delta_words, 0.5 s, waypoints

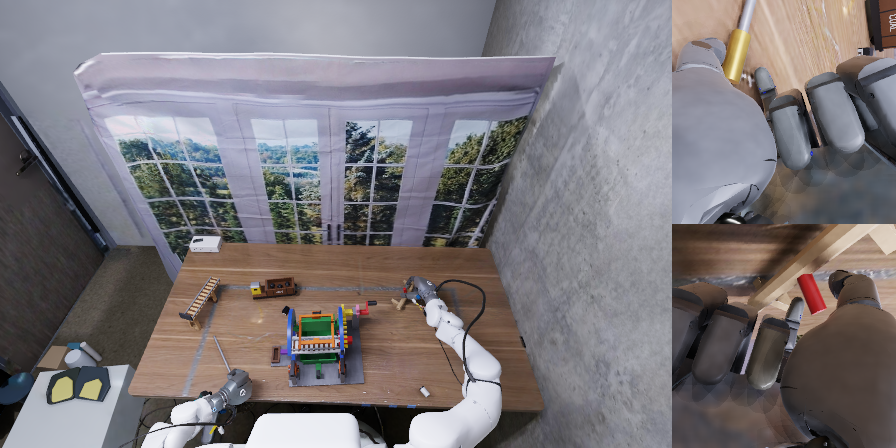R 276 1269 845, -37 90 22, -54 -2 -84, 31, tips -73 -141 227, -71 -180 228, -35 -148 128, -15 -150 123, 1 -156 117. L -376 1301 485, -43 61 66, 84 -1 55, 34, tips -59 149 220, -58 191 221, -27 155 120, -5 155 118, 13 161 109. Camera 1312, -1 71 70, 100 1 0

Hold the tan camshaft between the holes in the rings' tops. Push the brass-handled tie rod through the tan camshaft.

R down 1 away 1 tipaway 0 close 31t506489496i505511496m500500500 L left 3 down 4 near 1 ccw 1 close 34t505511496i504489497m500500500l500500500
